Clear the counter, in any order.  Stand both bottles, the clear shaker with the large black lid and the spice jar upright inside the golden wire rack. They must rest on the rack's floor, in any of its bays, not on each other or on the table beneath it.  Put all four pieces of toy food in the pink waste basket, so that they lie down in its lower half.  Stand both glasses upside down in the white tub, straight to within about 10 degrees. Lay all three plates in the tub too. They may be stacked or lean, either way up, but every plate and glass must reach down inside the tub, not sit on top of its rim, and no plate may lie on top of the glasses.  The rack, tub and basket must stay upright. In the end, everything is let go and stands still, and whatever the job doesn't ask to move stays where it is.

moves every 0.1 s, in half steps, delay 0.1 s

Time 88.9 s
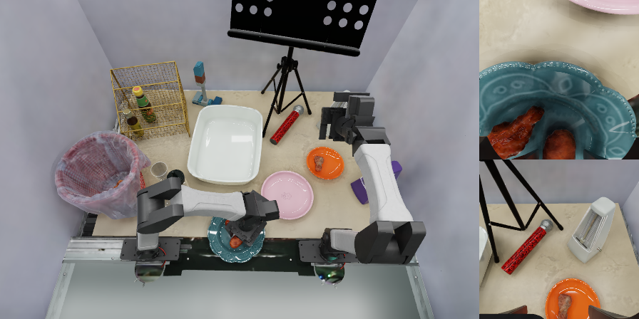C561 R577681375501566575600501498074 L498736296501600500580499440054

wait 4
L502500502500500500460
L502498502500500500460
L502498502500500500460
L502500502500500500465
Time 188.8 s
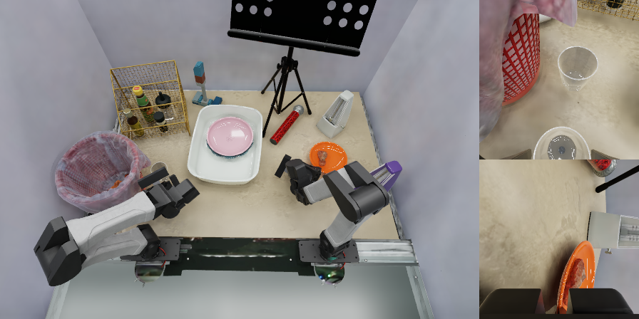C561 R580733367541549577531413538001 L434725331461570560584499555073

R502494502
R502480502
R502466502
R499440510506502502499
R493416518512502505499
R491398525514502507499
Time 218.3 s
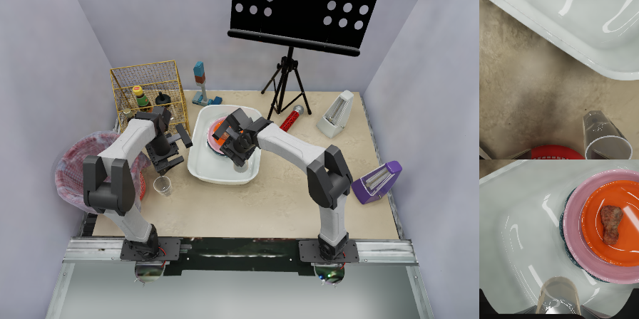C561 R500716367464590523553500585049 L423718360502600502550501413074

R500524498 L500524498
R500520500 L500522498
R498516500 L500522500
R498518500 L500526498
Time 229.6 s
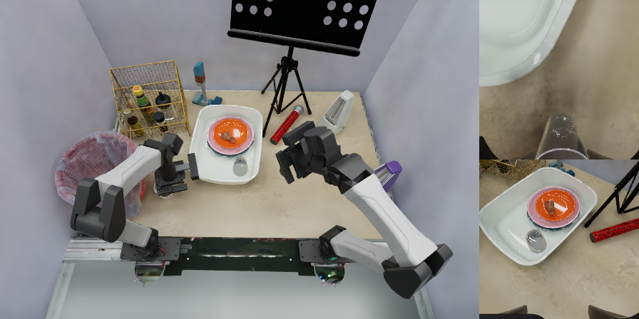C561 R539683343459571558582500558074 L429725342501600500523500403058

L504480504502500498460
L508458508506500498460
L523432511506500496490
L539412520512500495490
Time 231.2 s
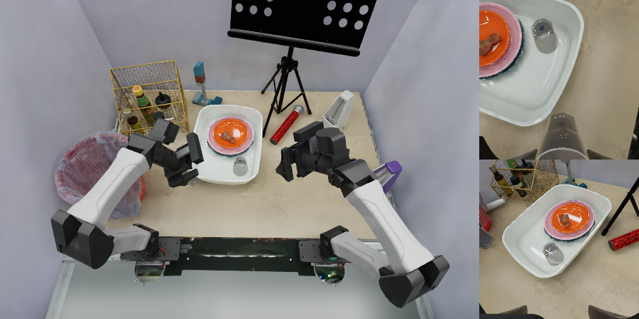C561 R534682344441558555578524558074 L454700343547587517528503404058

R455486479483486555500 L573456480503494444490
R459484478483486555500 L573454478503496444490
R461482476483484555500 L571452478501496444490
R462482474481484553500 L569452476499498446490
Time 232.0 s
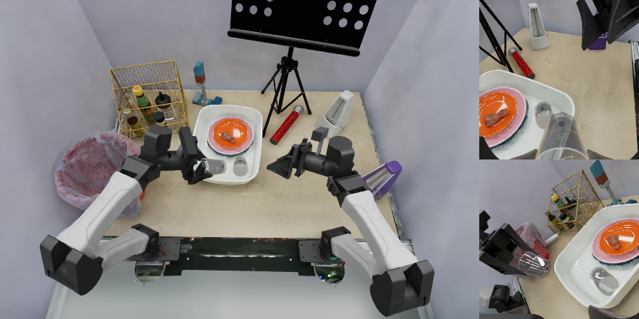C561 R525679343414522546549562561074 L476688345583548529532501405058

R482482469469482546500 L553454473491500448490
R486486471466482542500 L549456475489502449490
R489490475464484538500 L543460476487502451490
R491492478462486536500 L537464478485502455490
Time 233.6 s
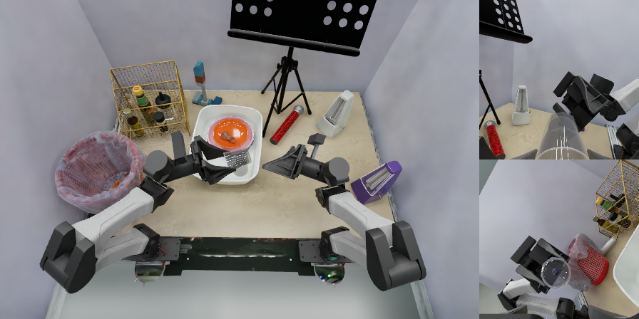C561 R518672338406484531501588548074 L496670342595484526524486404058

R491486513 L498496504496496496490
R493484510 L498496504
R493486510 L498496502
R493484510 L498498504
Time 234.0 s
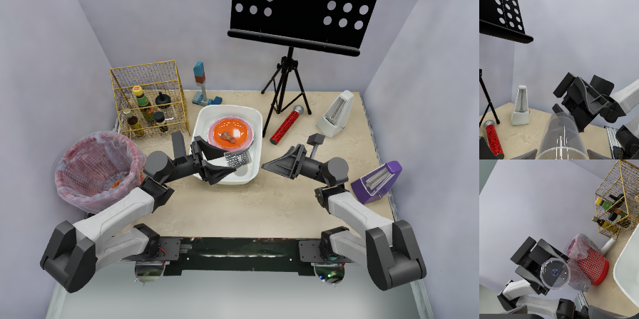C561 R518672338407484532501588547074 L496670342595484527524485404058

R493484510 L498496504
R493484510 L498496504
R493484510 L498496502
R493484510 L498496502
R493484510 L498496502
R494486508 L498494502
R496488506 L498494502
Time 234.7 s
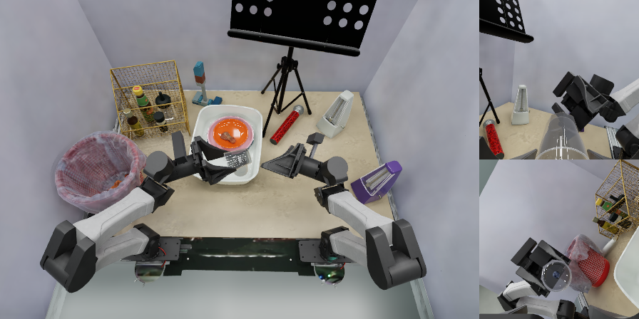C561 R517671339407484532501588548074 L496670342595484527525485404058

R498494504 L500494502
R498496502 L500494502
R498496502 L498494502
R498496502 L498496502
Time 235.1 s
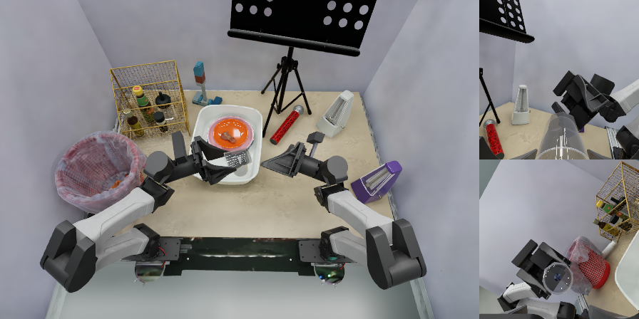C561 R517671339407483533501588548074 L496670342595484527525484404058

R498496500 L498496502
L498496502
L498496502
L498496502
L498496502
L498496500
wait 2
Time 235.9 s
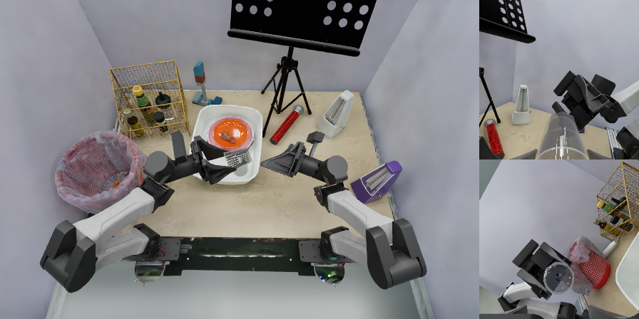C561 R517670339407483532501588548074 L496670342595484528525484405058

R484498505
R469496510
R459494516
R459494522 L500496500
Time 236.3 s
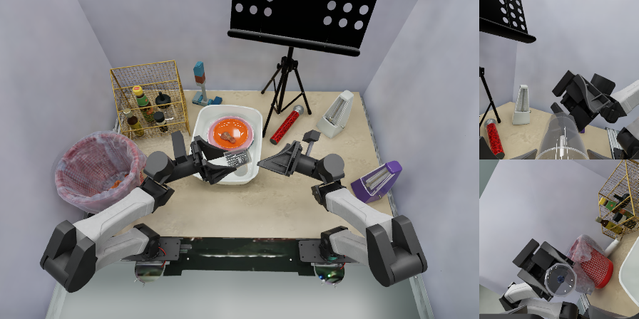C561 R514670339406483531500588547074 L496670342595484528526483405058

R463494522504506500500
R469496522504506500500
R475496519504506500500
R485500515
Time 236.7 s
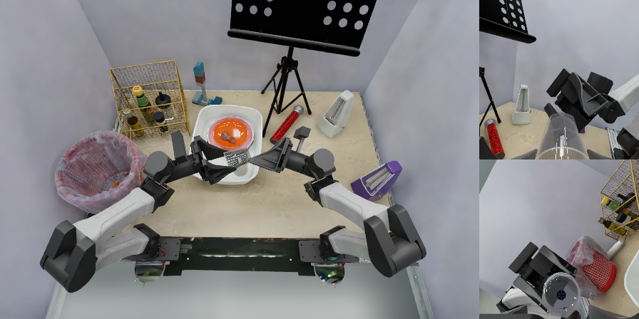C561 R507668341406483531499588547074 L496670342594484528526483405058

R489500513
R487502511
R485500511
R484500509
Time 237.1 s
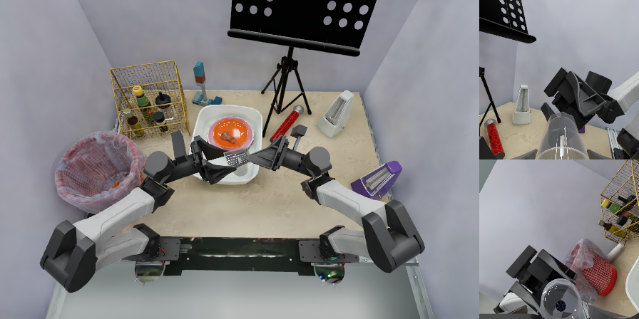C561 R505668343407483532500588548074 L496670342594484528526483405058

R485500511
R488502509
R494504506
R498504504
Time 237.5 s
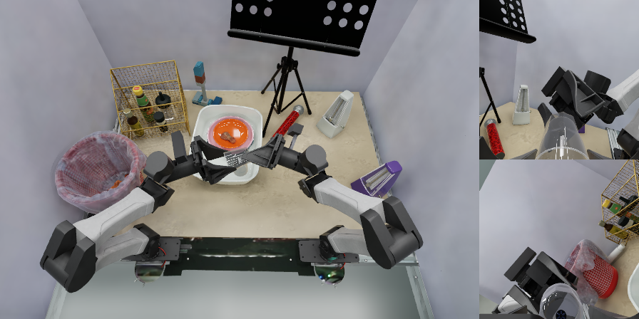C561 R502667344407483532500588548074 L496670342594483528526483405058

R498504504
R498504504
R500504502
R500504502
R500504502
R500504502
R500504502
R500504502
R500504502
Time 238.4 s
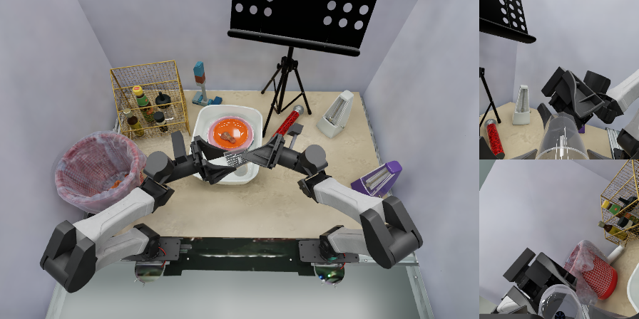C561 R502667344407483532500588548074 L496670342594483528526484405058

R500504502
hold
hold
hold
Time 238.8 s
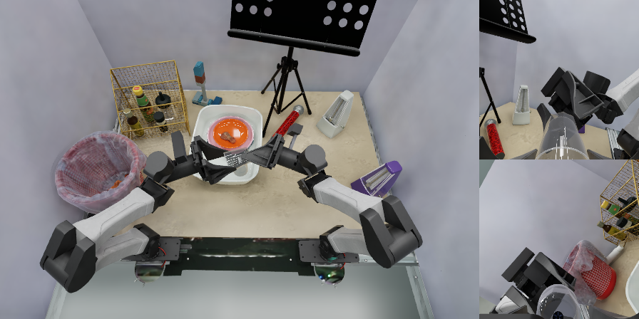C561 R502668344407483532501588548074 L496670342594483528526484405058

hold
R500500500498500500460
R500500500500500500460
R500500500500500500460
R500502500498500500460
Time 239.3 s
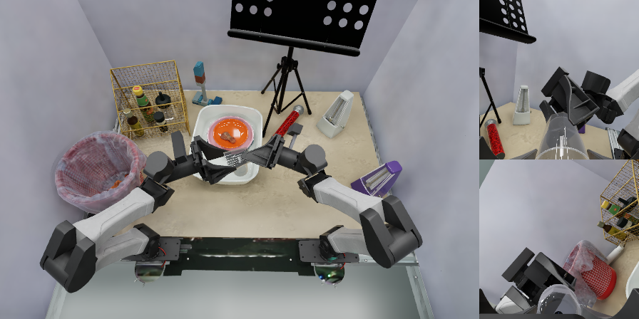C561 R502668344407483532501588548049 L496670342594483528526484405058

R500502500498500500460
R500502500500500500460
hold
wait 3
L500498498500500500516
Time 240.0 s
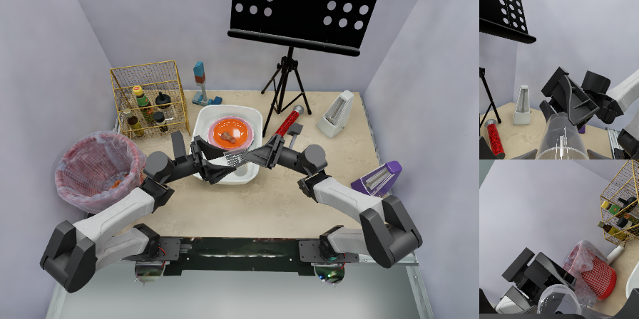C561 R502668344407483532501588548049 L496670342594483529526484405058

L500498498500500500516
L500498498500500500516
hold
R502496498 L500504502
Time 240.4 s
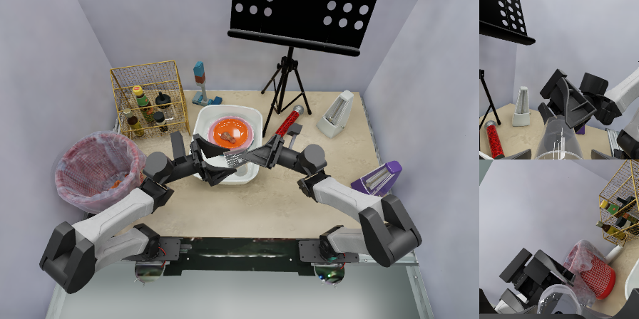C561 R501668345407483533501588548049 L496669342594483528526484405074

R502498498 L500504502
R502498498 L500504502
R502498498 L500504502
R520494503 L500504502
R539492508 L500504502
R541494512504498494490 L500504502
R537496512505494490490
R511502515515492477490 L478506493
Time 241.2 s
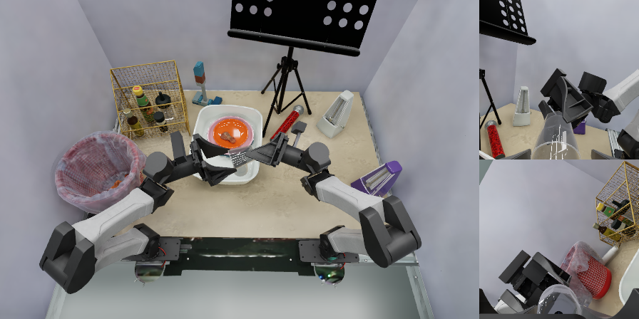C561 R505669347407486533503588547049 L496669342594483529526484405074

R487504521524488469490 L453510487
R469510526536488464490 L431514478500500502500
R457516526542486462490 L418532473496500506500
R449524523542484460490 L425544484485492515500
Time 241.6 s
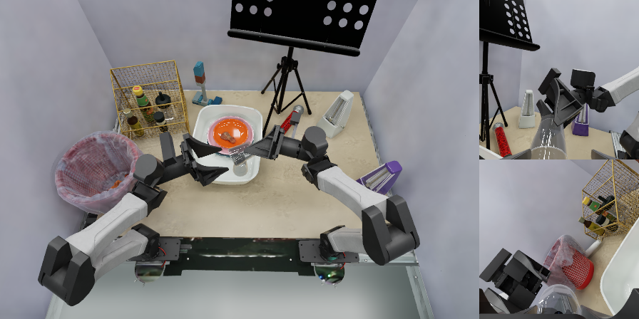C561 R504672352405502530517585550049 L488667342593481532529486405074

R447524525544484457490 L434544498479482521500
R450522533546486459490 L440532509483474523500
R450520539548488459490 L441504523495468522500
R452522541546488459490 L440486534501462524500
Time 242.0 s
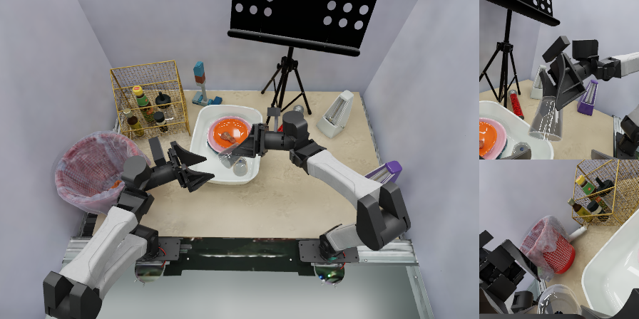C561 R495678354405522521531572562049 L477676340591500542540473413074

R452524543544488459490 L438486542501458526500
R452526545544490457490 L434490544500456528500
R454528545542490458490 L431494546498456530500
R456528545540490458490 L427494546498454532500
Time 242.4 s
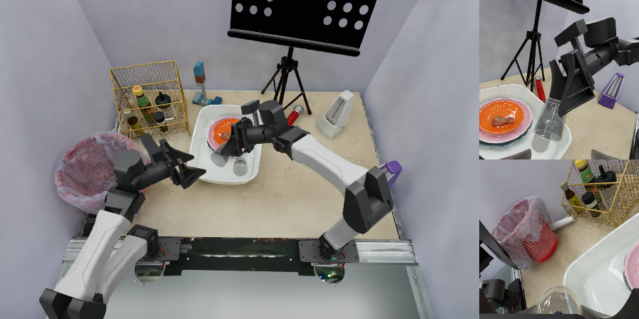C561 R486683358411542518540553575049 L469676343581516557559473424074

R459528546540488458490 L425496546496454532500
R458530544538488456490 L422498545494454532500
R458530544538488456490 L420504545490454535500
R460534544536490456490 L418504541488454535500
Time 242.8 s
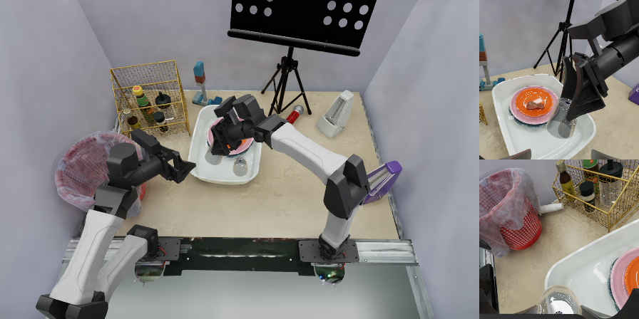C561 R480688362420557518543534583049 L460675346566529569575479437074

R462538544536490456490 L416502539488454535500
R470548540530492462490 L420500537490458531500
R480550533524494469490 L430500532494464526500
R490548527519496475490 L441502525493470522500
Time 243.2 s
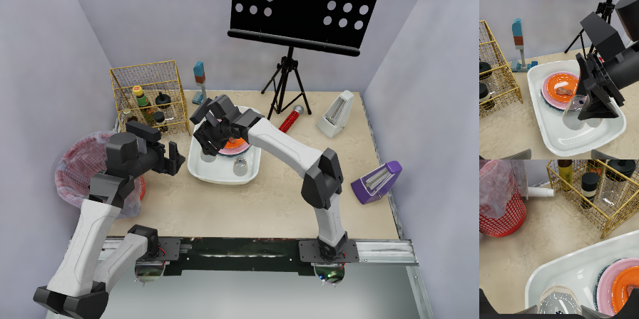C561 R472694367433571522542511590049 L450676350545546576589487455074

R495534520513498483490 L455502517497478518500
R499526514507498490490 L463500516497482514500
R498522508506500496490 L469502512497486512500
R498520506 L475502511497488510500
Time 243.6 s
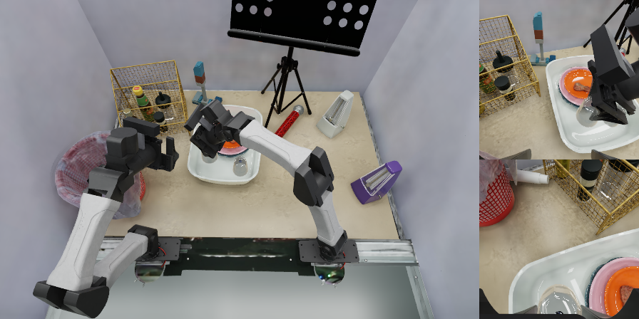C561 R471701369440576526541501591049 L444676352532553579594493466074

R500528500 L476502509498490508500
R508538492496498492490 L478502509498490508500
R506538492496498494490 L478504507496490508500
R504538494498498494490 L478504509496490508500
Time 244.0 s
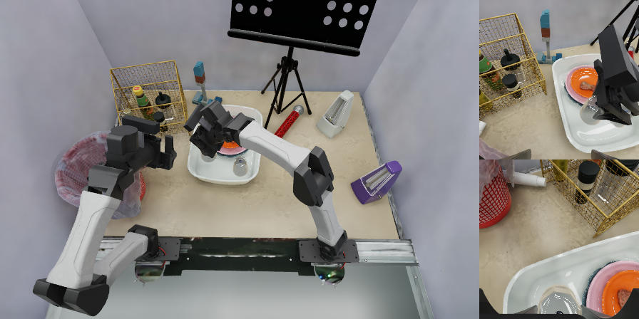C561 R470702371439574528541499591049 L441676353527555579596496471074

R506538492496500494490 L482502507496492506500
R508534492496500494490 L486502507498494504500
R506528492496500494490 L488502507
R506524492496500494490 L490502505
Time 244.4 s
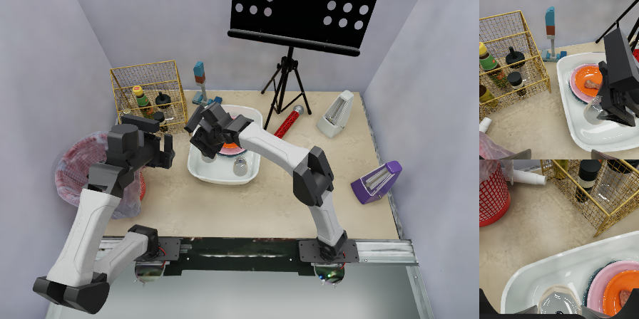C561 R470704371439575528540499591049 L440676353524556579596498473074

R506522492496500494490 L490502505
R504522492496500496490 L490502505
R504522492496500496490 L490502505
R506524492496500494490 L490502505
R506524492496500494490 L492502504
R504522492496500496490 L494502504
R504522492496500496490 L496502502
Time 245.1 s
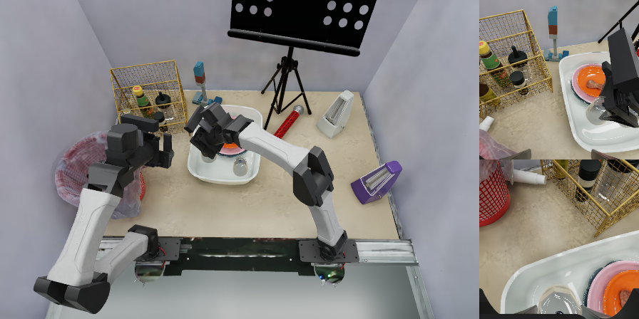C561 R470704371439575528540499591049 L439676354522557579597498474074

R506524492496500494490
R506524492496500494490
R504522492496500494490
R504522492496500496490
R504522492496500496490
R506524492496500494490
R506524492496500494490
R504522492496500494490
R504522492496500494490
R504522492496500496490
R504522492496500496490
R506524492496500494490
R506524492496500494490
R504522492496500494490
R504522492496500496490
R504540492496500496490
R501560490496498494490
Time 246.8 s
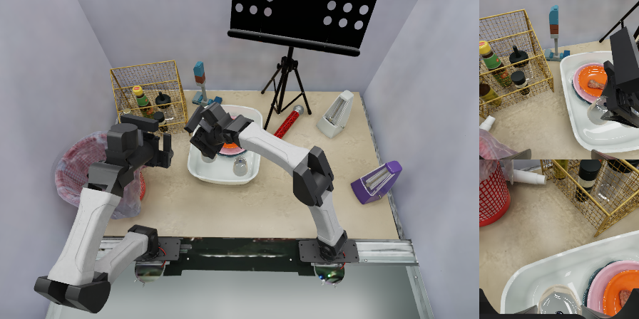C561 R470704371439575528540499591049 L438676354522557579597499475074

R505574486494498492490
R505576486494498492490
R507562488494500494490
R507560488494500494490
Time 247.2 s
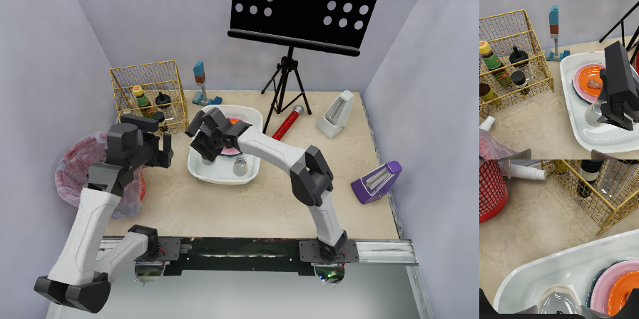C561 R469710371439574528540499592049 L438676354522557579597499475074

R507556488494500494490
R507556488494500494490
R507550488494500492490
R507548488494500492490
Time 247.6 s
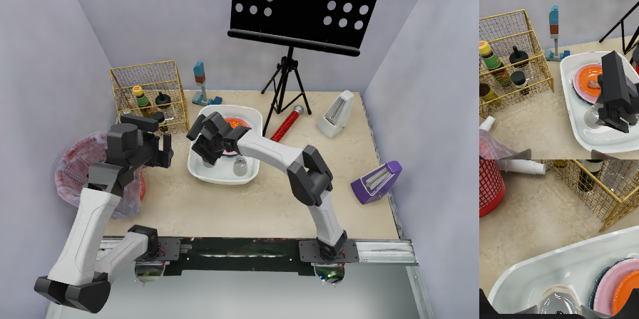C561 R469714371439574528540498592049 L438676354522557579597499475074

R507544490494500494490
R507546490494500494490
R507548488494500494490
R507550488494500494490
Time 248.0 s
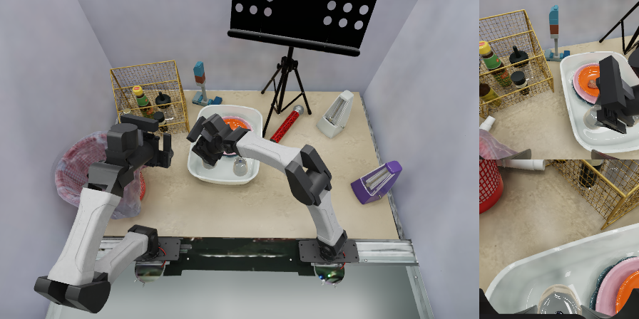C561 R469717371439574528540499592049 L438676354522557579597499475074

R509546487494500494490
R507540488494500494490
R507534488494500494490
R507530490494500494490
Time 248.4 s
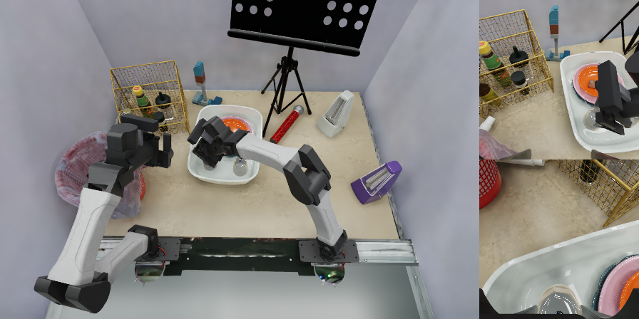C561 R469720371439574528540499592049 L438676354522557579597499475074

R507530488496500494490
R507528488496500494490
R507528490494500494490
R507528490494500494490
R507528490496500494490
R507526490496500494490
R507526490496500494490
R507526490496500494490
R507526490496500494490
R507526490496500494490
R507524490496500496490
R506520492
R502510496
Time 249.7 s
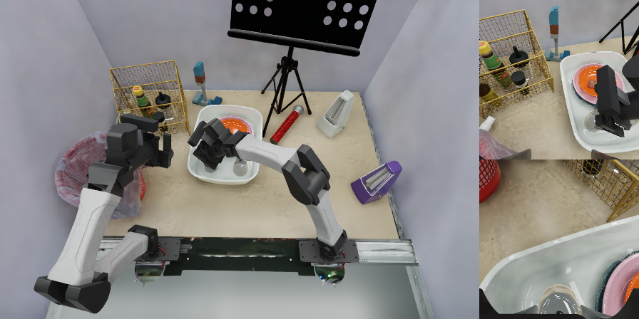C561 R470723370441576526540499592049 L438676354522557579597499475074

hold
hold
hold
hold
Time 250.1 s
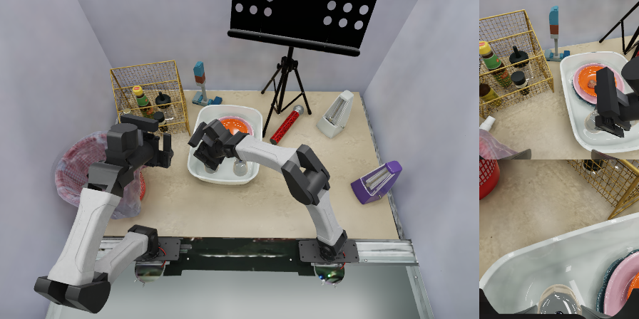C561 R470724370441576526540499592049 L438676354522557579597499475074

hold
R500500500498500500526
R500500500498500500526
R498498500498500500524
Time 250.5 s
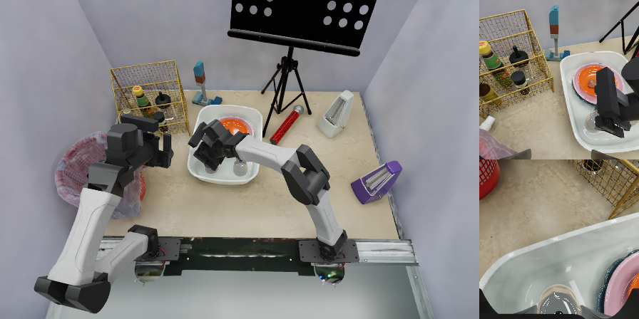C561 R470724369441576526540499592060 L438676354522557579597499475074

hold
R506478498
R514454495
R520428493
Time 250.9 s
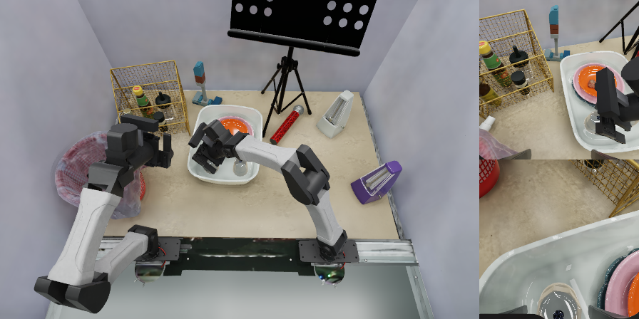C561 R471724369442578525540500592074 L438676354522557579597499475074

R520396497506502508500
R528368498511504513500
R538356498513508515500
R544376493511510513500
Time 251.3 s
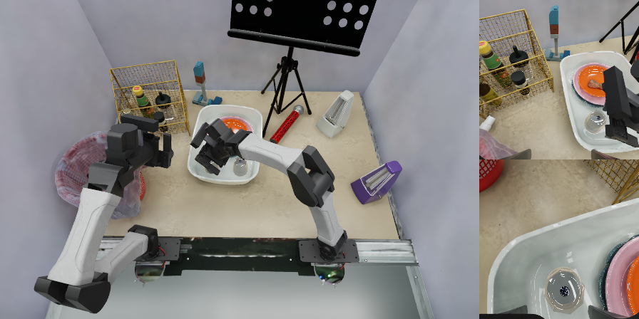C561 R475721365445581522540502592074 L438676354522557579597499475074

R562408490507514510500
R579432485502520504500
R583442485502522502500
R583434487504522506500 L515504511498494500500
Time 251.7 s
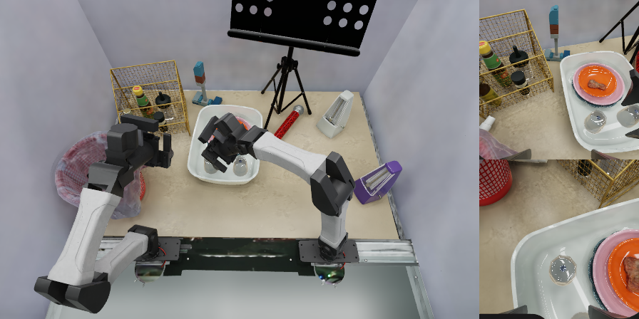C561 R482707362442577527543500590074 L438676354522557579597499475074

R583430485506524508500 L527510522494488500500
R583436485504524506500 L534516528492484498500
R585440483504524506500 L542522540488476497500
R587446481504524506500 L551516547490468497500
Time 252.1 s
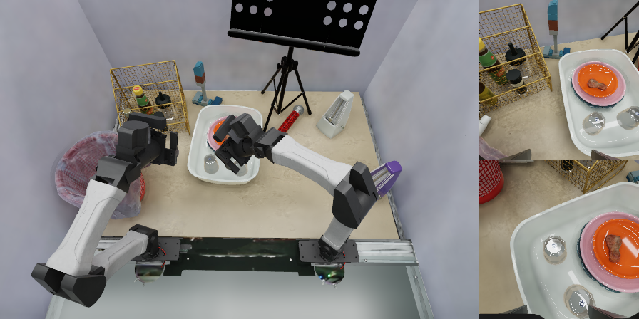C561 R494700358445577533552500586074 L442679356520559578597499477074

R587450479504524506500 L555512549492466496500
R585450479506524506500 L557504553496462494482
R587452479506524506500 L559500555500460494482
R585456479504524506500 L561502553500462494500
